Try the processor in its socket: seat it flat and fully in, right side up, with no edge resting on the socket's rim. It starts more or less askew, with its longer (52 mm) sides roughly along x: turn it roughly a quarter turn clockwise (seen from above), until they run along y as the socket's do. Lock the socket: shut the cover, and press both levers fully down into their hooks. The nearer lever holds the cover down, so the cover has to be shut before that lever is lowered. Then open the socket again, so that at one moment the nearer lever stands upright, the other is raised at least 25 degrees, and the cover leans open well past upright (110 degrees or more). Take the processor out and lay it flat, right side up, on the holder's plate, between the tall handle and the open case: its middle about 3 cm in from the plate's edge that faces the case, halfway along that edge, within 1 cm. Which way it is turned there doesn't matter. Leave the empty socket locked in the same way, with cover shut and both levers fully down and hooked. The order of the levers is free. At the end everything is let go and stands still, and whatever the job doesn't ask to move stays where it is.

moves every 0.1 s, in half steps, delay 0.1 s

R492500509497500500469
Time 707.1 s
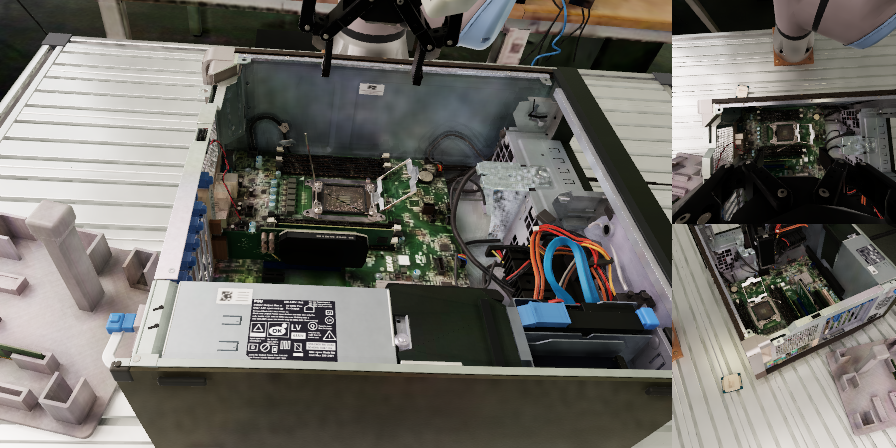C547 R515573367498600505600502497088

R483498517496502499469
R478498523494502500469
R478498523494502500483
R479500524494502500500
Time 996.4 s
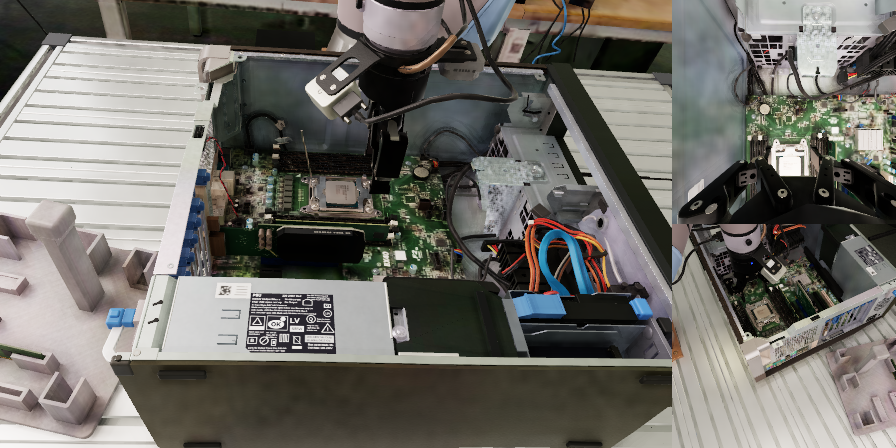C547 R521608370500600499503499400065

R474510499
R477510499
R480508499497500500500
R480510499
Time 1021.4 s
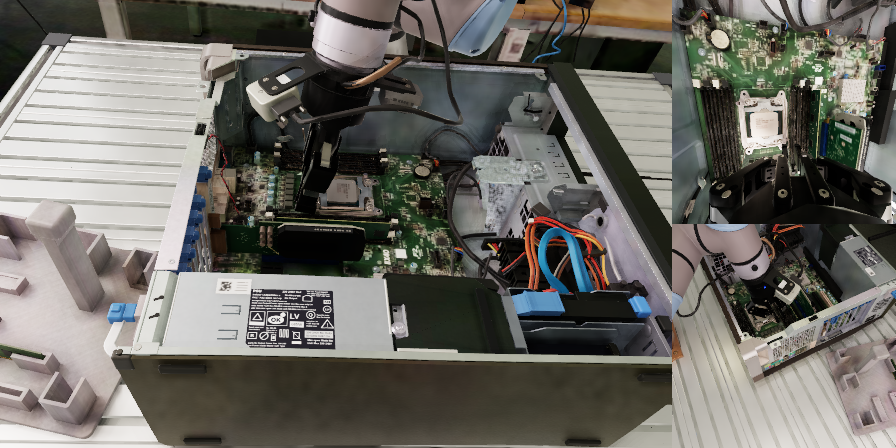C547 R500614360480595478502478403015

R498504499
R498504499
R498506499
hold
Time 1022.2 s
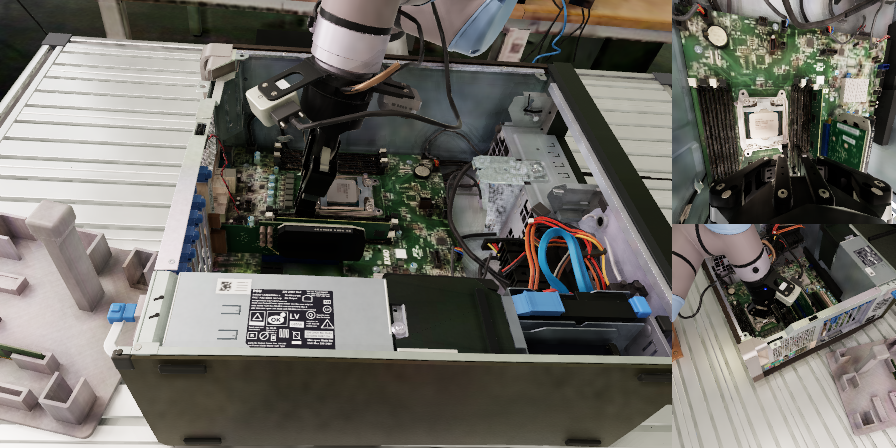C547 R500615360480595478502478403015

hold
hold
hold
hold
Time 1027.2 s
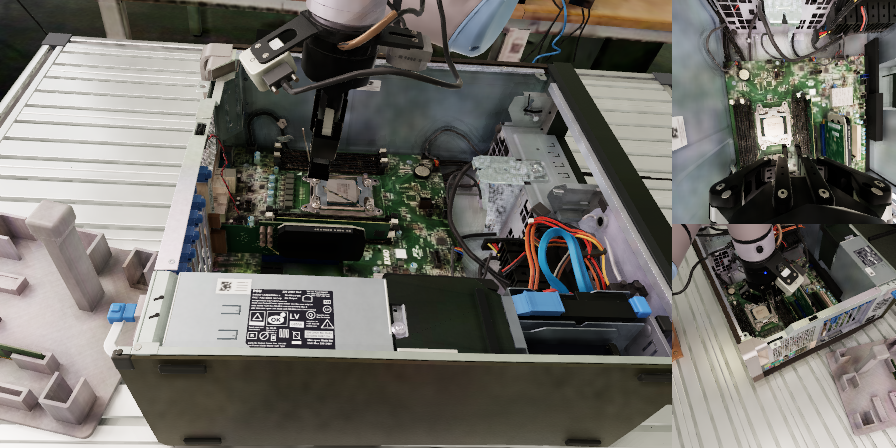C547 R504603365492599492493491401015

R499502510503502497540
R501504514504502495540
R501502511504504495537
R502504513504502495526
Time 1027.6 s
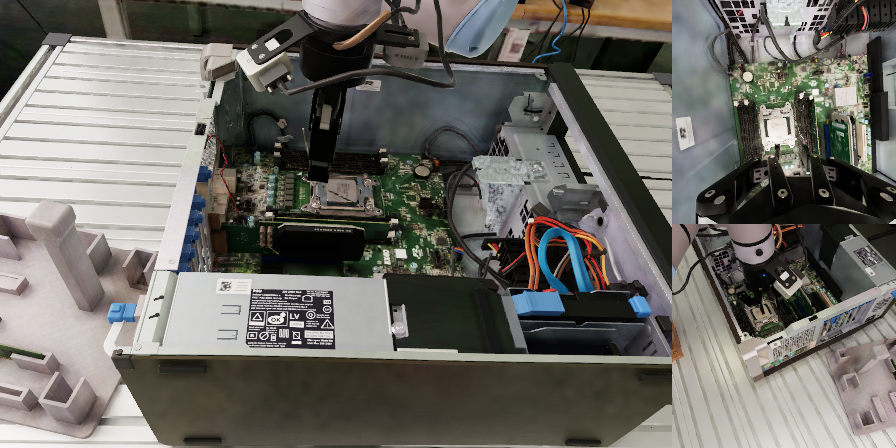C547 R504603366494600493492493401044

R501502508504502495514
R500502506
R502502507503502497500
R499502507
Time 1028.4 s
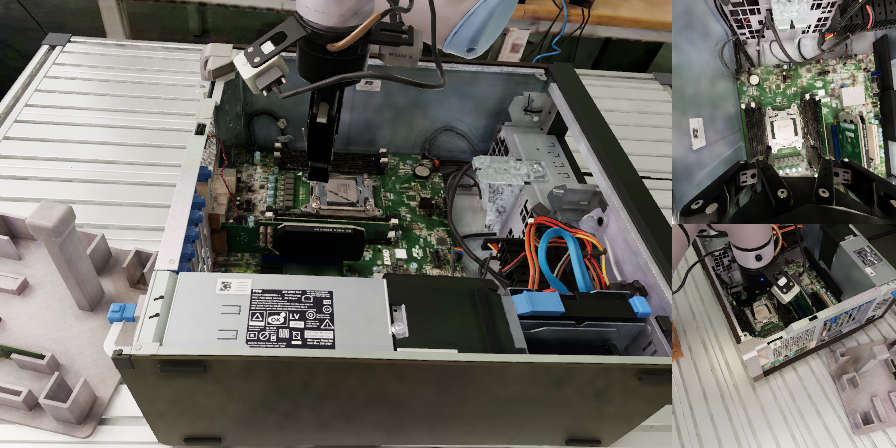C547 R504604369498600497490497401064

R500502506503502497500
R500500506
R500500506
R500500506501502498500
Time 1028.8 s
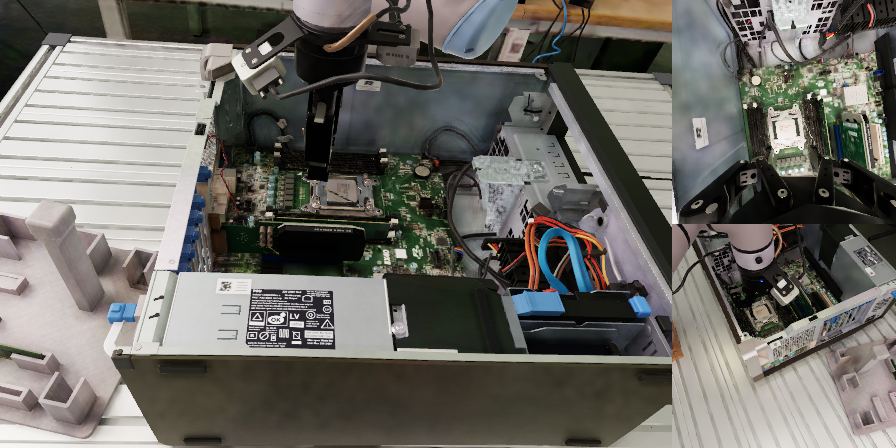C547 R504604370499600499489499401064

R500502506
R502504507503502497500
R500502506
R500502506
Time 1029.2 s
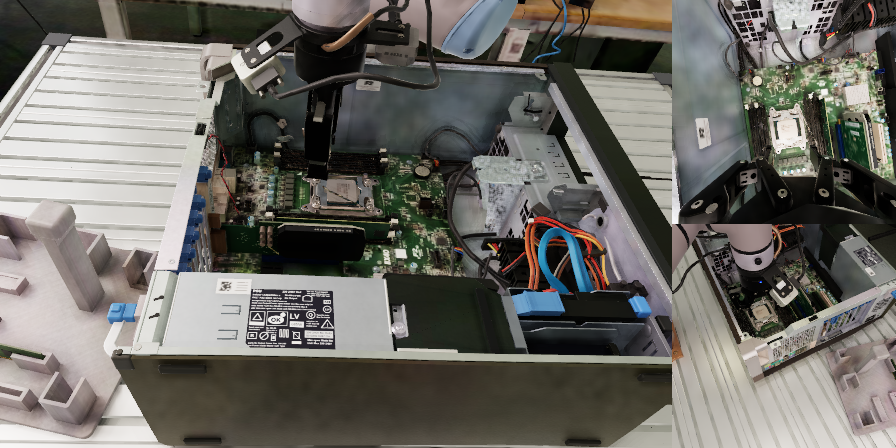C547 R504604371500600500488500401064

hold
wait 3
R500504500
R500510500
R498512499
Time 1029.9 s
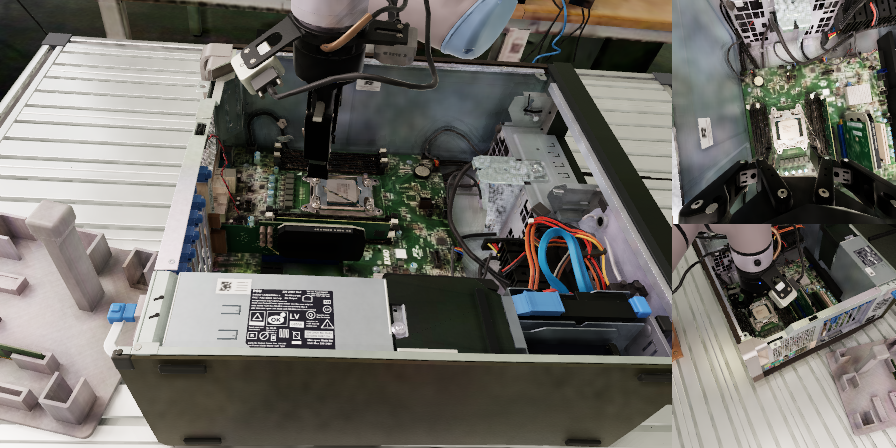C547 R504605372500600500488500401064

R500512500
R500510500
R500510500
R498508499
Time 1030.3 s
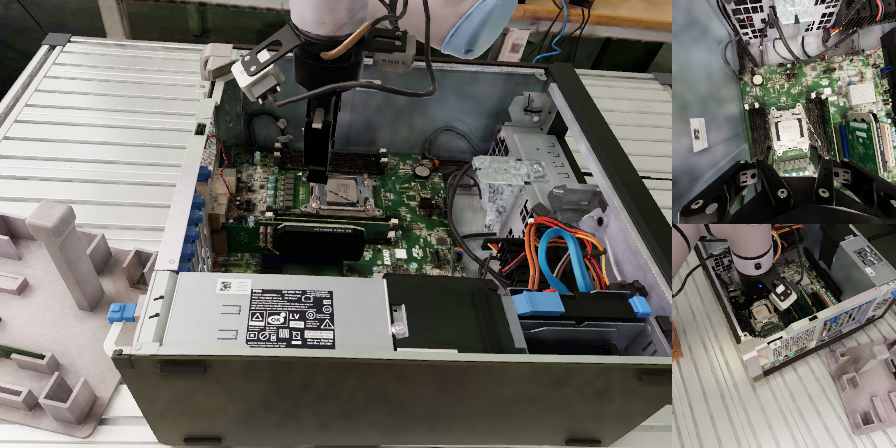C547 R504607372500600500488500401064

R500506500
R500506500
R500506500
R500506497
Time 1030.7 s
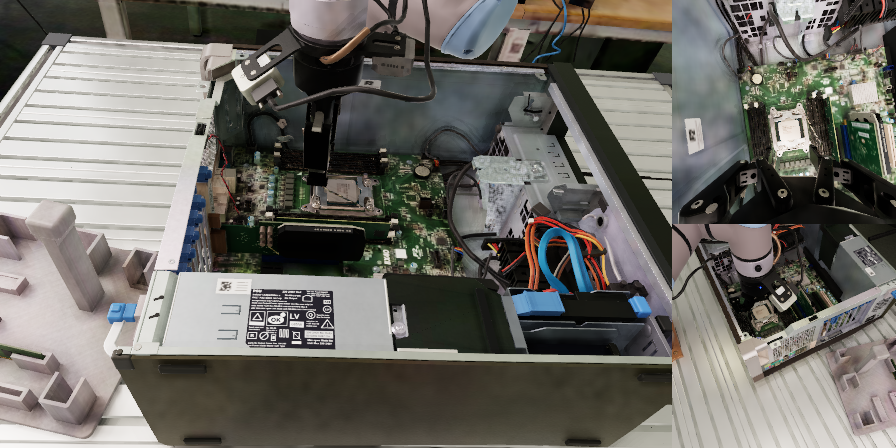C547 R504608372500600500488500401064

R501506498
R500506500
R500506500
R500506500
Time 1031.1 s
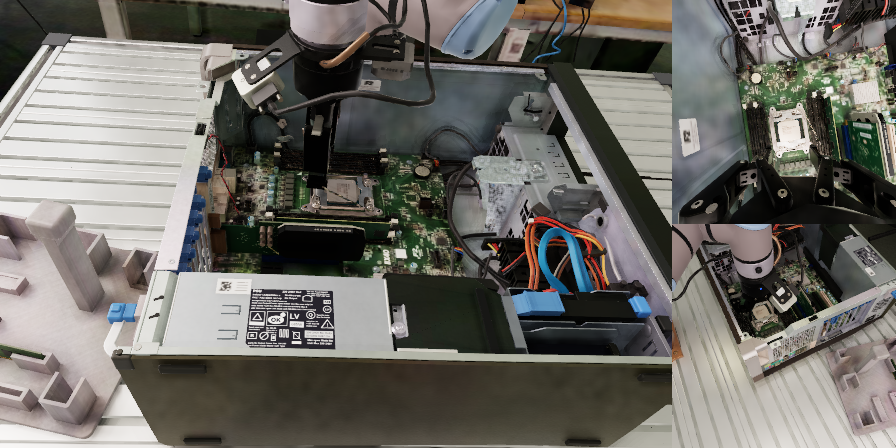C547 R504609372500600500488500401064

R500506500
R500506500
R500506500
R500506500
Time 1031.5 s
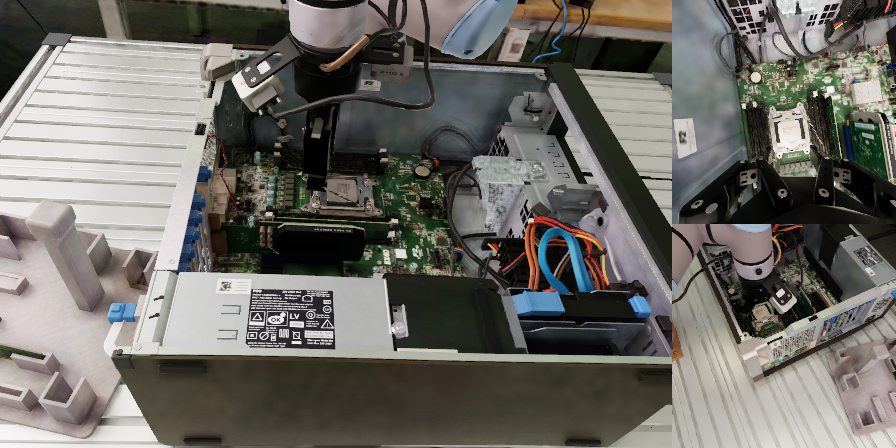C547 R504610372500600500488500401064

hold
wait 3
R500502497
R500506497
R501506498
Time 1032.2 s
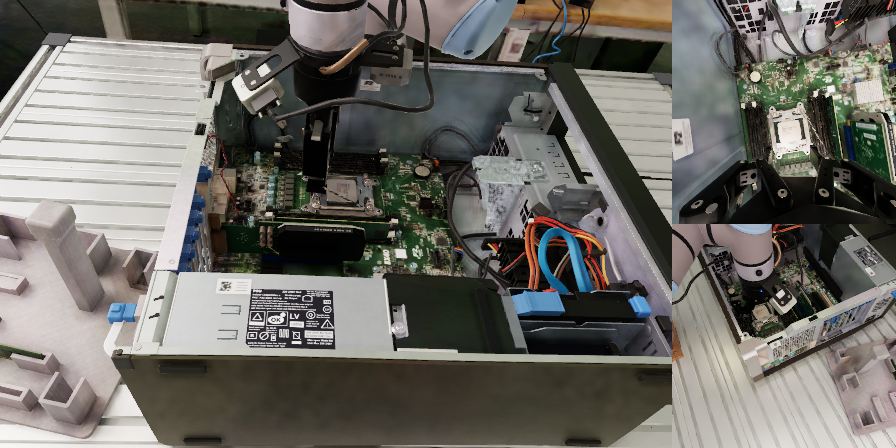C547 R504611372500600500488500401064

R500506500
R500504500
R500506500
R500506500
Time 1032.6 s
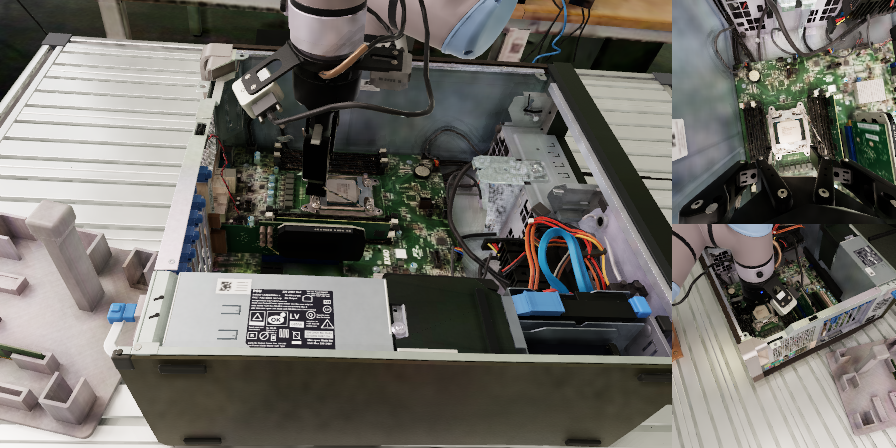C547 R504612371500600500488500401064

R500506500
hold
R498504499
R498504499
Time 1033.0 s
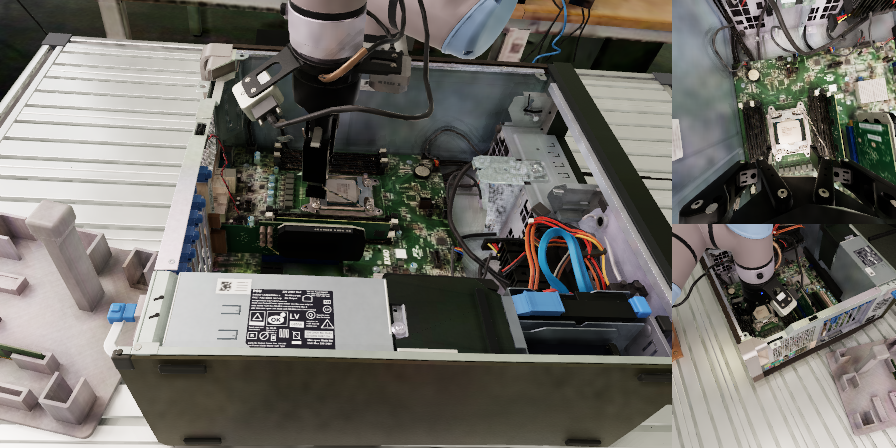C547 R504612371500600500488500401064

R500506500
R501506498
R501504498
hold
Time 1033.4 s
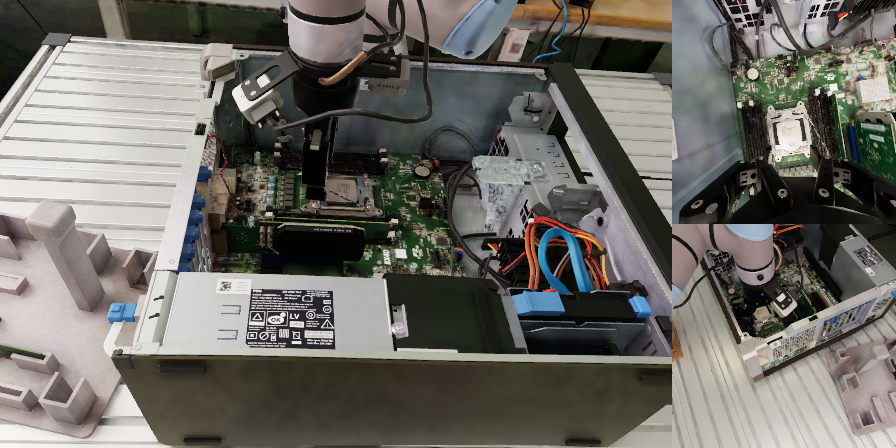C547 R504613371500600500488500401064

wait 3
R500502500
R500504500
R500506500
R500506500
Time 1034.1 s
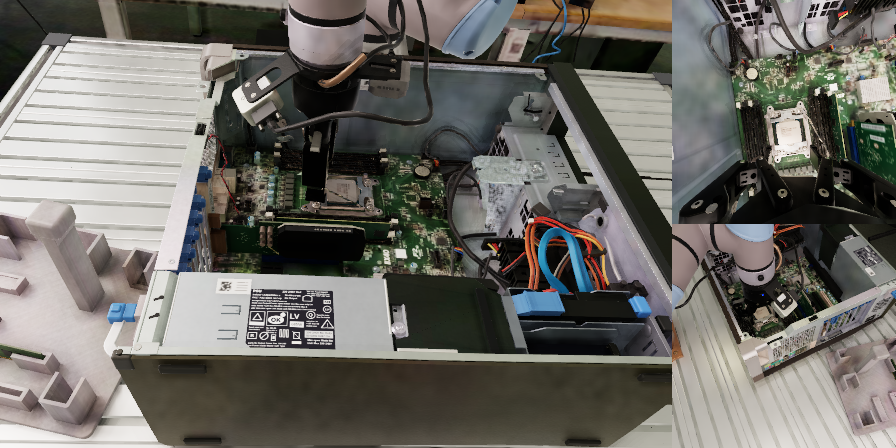C547 R504614371500600500488500401064

R500506500
R500506500
R502508501
R502508501
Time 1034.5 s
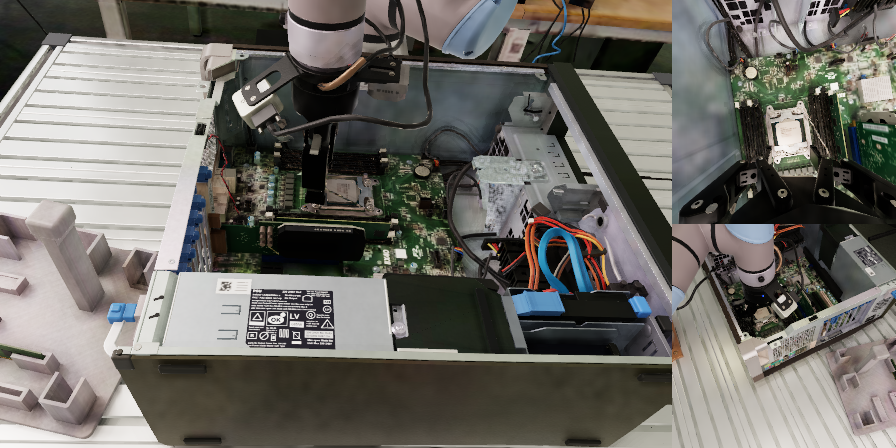C547 R504615371500600500488500401064

R502508501
R502508501
R503508503
R503508503
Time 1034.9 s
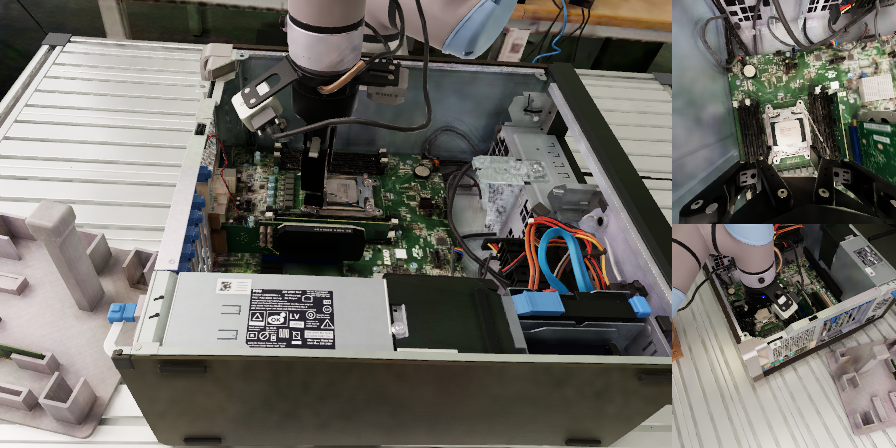C547 R503616371500600499488499401064

R505506504
R505506504
R505504504
R505504504
R505504504
R505504504
R505504504
R505504504
R505504504
R505504504
R505504504
R505504504
R505504504
R506504502
R507504504
R507506504
R509506505
R509506505
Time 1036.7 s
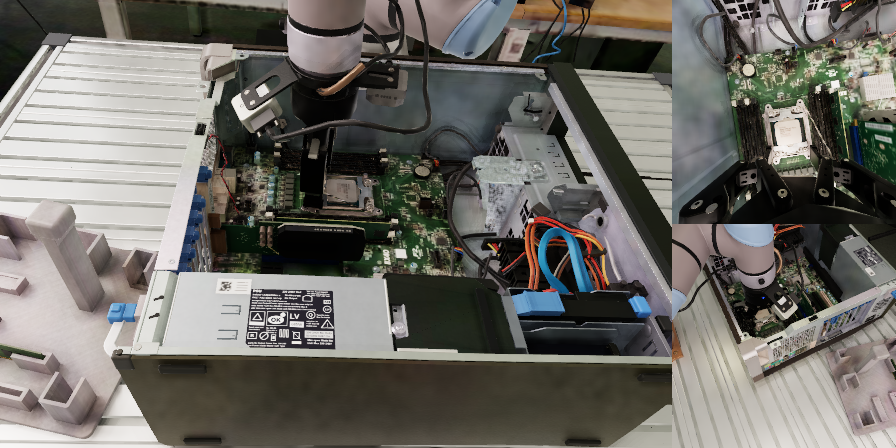C547 R503616371499600499487499401064

R509504505
R509504505
R509504505
R509504502
R509504502
R507506504
R507504504
R509506502
R509504502
R509504502
R509504502
R509506502
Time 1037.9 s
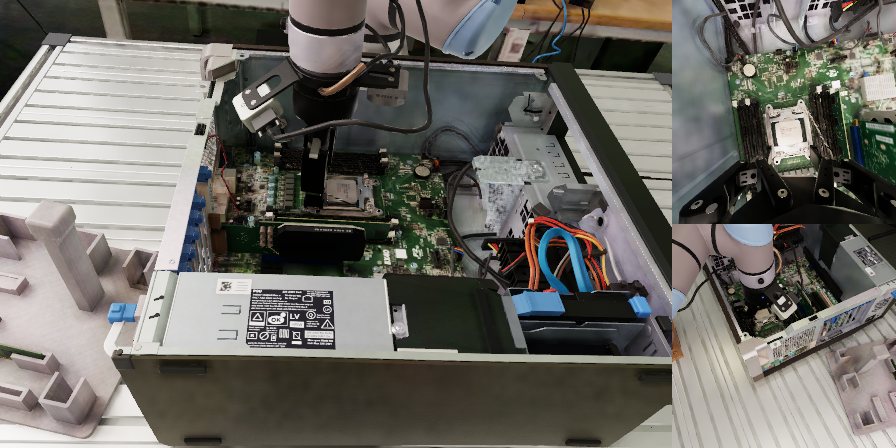C547 R503616371499600500487499401064

R509504502
R509504502
R509506502
R509508502
R509510502
R509510502
R509508502
R509508502
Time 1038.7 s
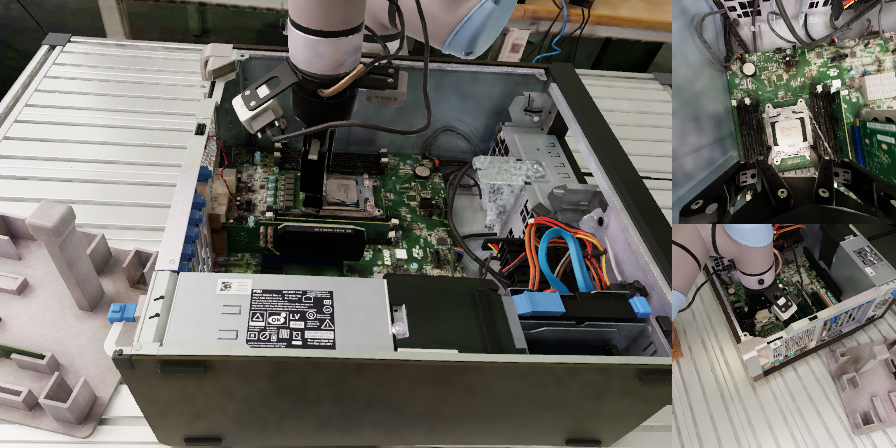C547 R503617371499600499487499401064

R509506502
R509506502
R509504502
R509506502
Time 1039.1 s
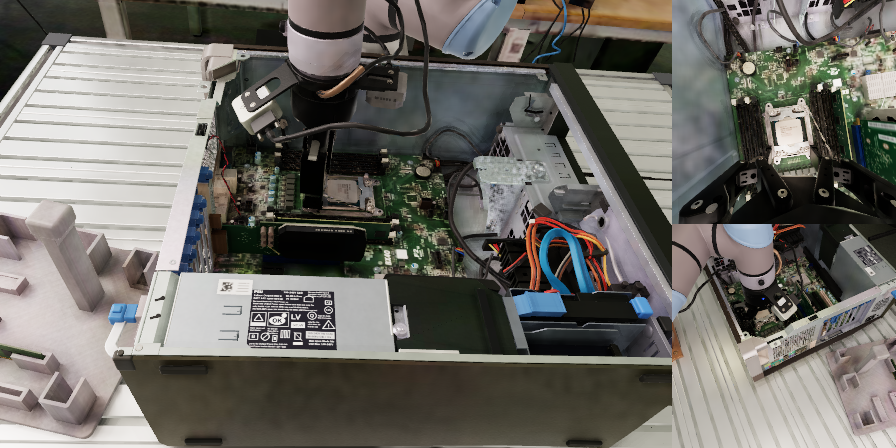C547 R503617371499600499487499401064

R509504502
R509504502
R509504502
R509504502
R509504502
R509504502
R509504502
R509500502
R507496501
R507492501
R504490501
R502488501
R498486499
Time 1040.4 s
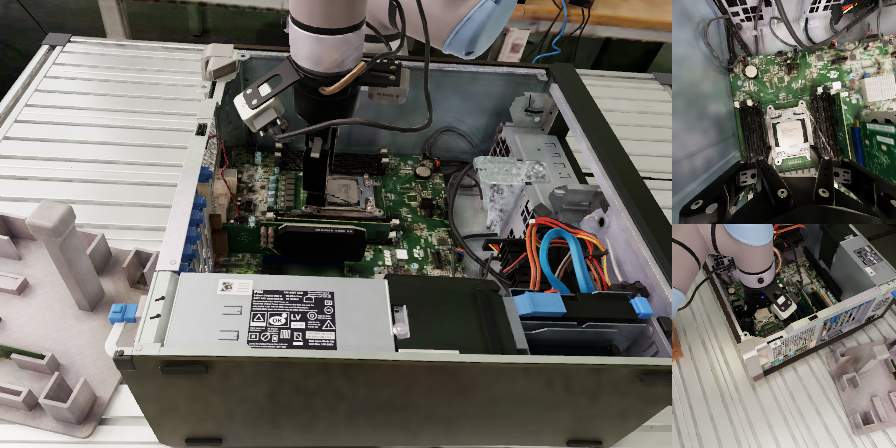C547 R504616371500600500488500401064

R500488500499506492508
R503490500499512483508
R503494500499512486508
R501498498500506494500
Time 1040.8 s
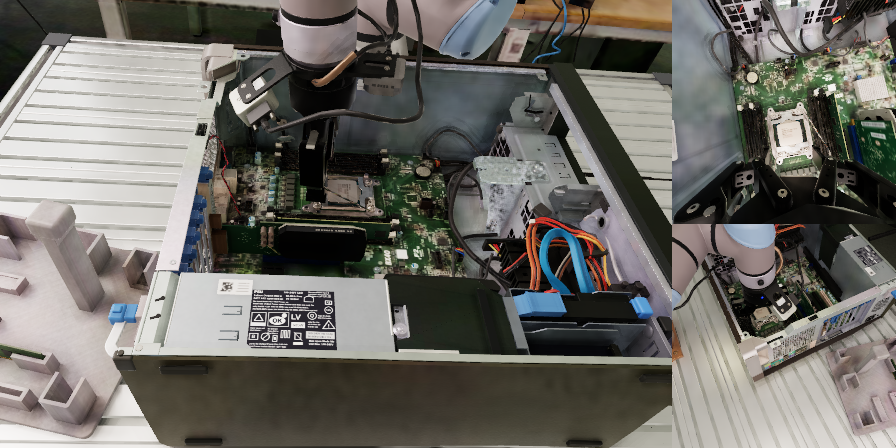C547 R505614372506600500484501401072

R498500499
hold
R497502500500500500494
R497502500499500502494
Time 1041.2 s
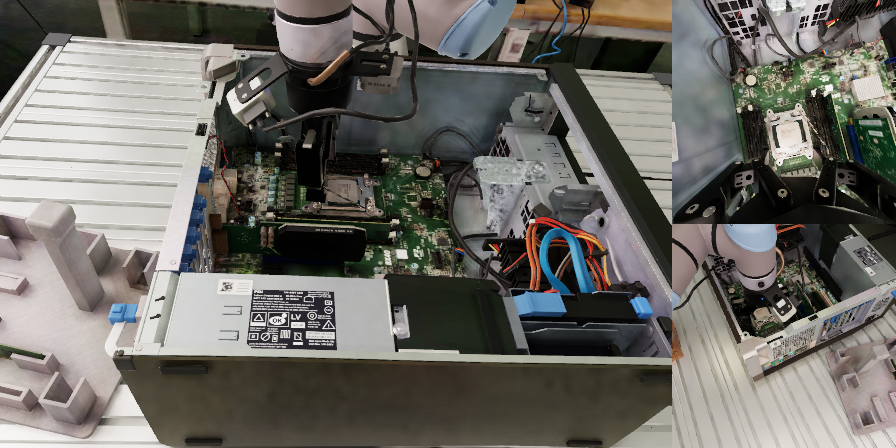C547 R505614371508600499482501402072

R497504500499500502494
R500504500
R498504499
hold
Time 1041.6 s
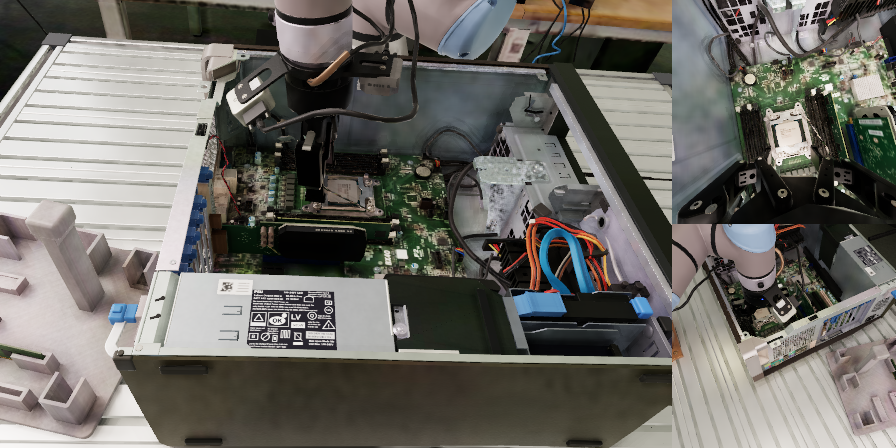C547 R505614371507600499482500402066

hold
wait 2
R499502502
R500504500
R500506500
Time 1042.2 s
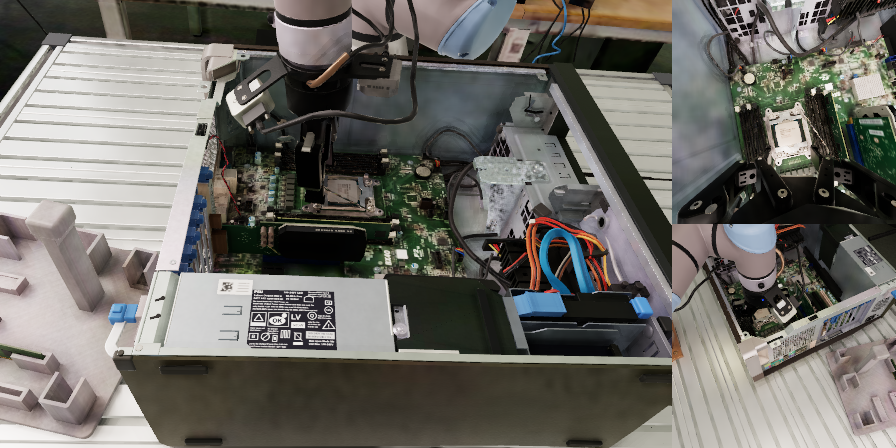C547 R504614371507600499482500402066

R500506500
R502504501
R502504501
R502504501
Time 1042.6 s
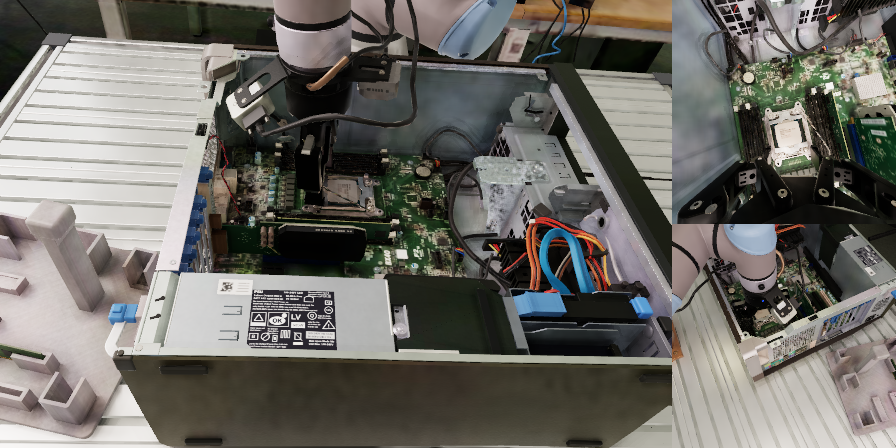C547 R504615371507600499482500402066

R500506500
R500506500
R500504500
hold
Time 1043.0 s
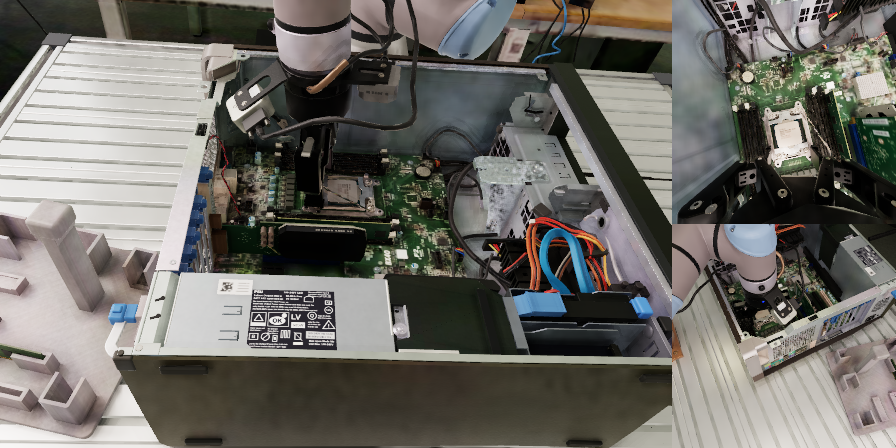C547 R504616371507600499482500402066

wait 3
R502504501
R502504501
R500506500
R498504499
R500504500
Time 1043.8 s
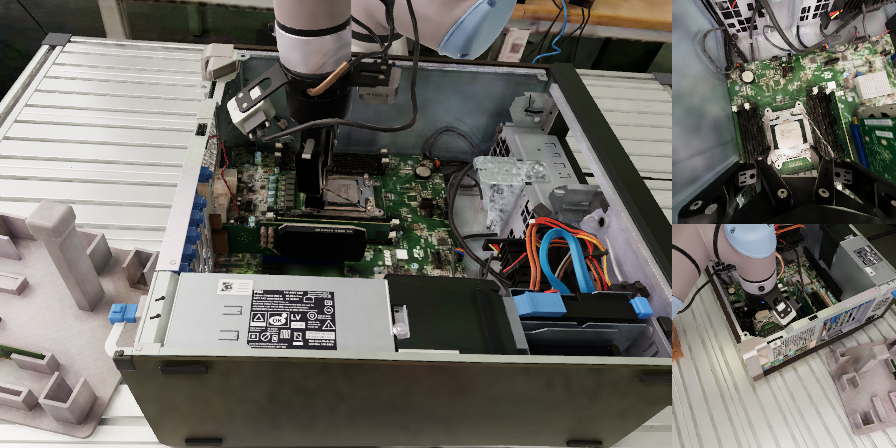C547 R505617371507600499482500402066

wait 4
R500500497
R501500496
R501500496
R498498496
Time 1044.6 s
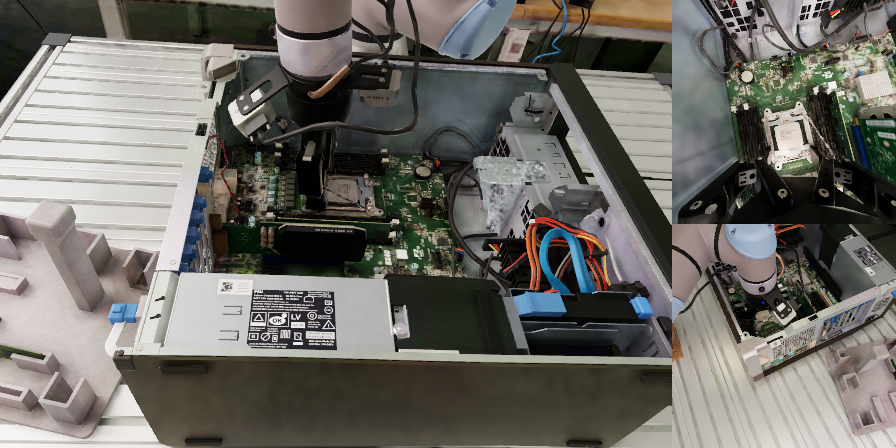C547 R505617371507600499482500402066

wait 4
R500502500
hold
R500504500
R500504500
hold
hold
